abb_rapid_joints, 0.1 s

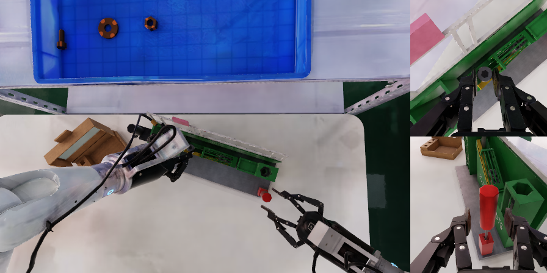R joints 66 -49 -132 48 -125 63 104, 390 -84 144, 46 79 -40, 87 -50 0, 42. L joints -88 53 71 -66 96 59 -59, 508 125 170, 29 -41 -87, -82 -58 0, 19. Camera 470 4 870, 10 11 -99, 5 -99 -11
T_ROB_R: MoveAbsJ [65.8,-48.9,-131.9,48.1,-125.2,62.5,104.1], vmax, fine, tool0;
T_ROB_R: g_MoveTo 41.5;
T_ROB_L: MoveAbsJ [-87.7,53.3,70.8,-66.3,95.6,58.6,-59.0], vmax, fine, tool0;
T_ROB_L: g_MoveTo 19.2;

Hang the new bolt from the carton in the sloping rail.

T_ROB_R: MoveAbsJ [66.5,-47.0,-132.3,49.8,-125.7,62.9,103.5], vmax, fine, tool0;
T_ROB_R: g_MoveTo 41.4;
T_ROB_L: g_MoveTo 0.0;
